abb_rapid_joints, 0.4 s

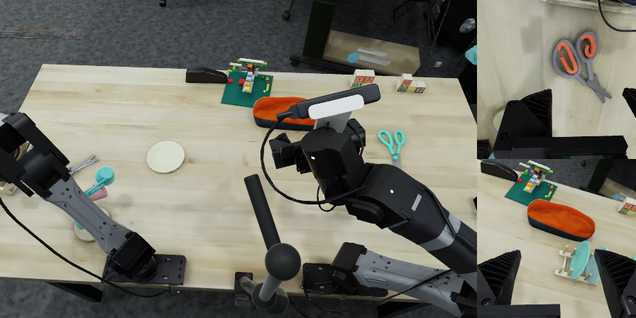R joints 57 45 57 -46 43 12, 238 -121 305, 90 14 -40, 23 -95 19, 92. L joints 56 123 119 -84 3 -33, 238 592 124, 5 -1 -100, 100 0 5, 92. Camera -196 0 869, 53 3 -85, 6 -100 0
T_ROB_R: MoveAbsJ [56.6,44.7,57.2,-45.8,43.2,12.2], vmax, fine, tool0;
T_ROB_R: g_MoveTo 91.9;
T_ROB_L: MoveAbsJ [56.5,123.1,118.6,-84.4,3.3,-33.2], vmax, fine, tool0;
T_ROB_L: g_MoveTo 92.3;

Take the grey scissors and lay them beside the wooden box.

T_ROB_R: g_MoveTo 93.2;
T_ROB_L: MoveAbsJ [56.5,122.4,119.4,-84.5,3.6,-33.1], vmax, fine, tool0;
T_ROB_L: g_MoveTo 93.4;
